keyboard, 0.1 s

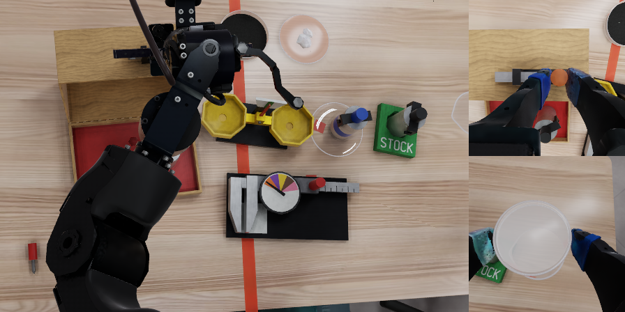R 565 703 257, -12 61 78, 99 0 15, 64. L 61 696 297, -7 89 45, 99 1 14, 14. Camera 873, 20 96 21, 98 -20 0

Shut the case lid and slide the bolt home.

R> a12 r10 x6 L> x6
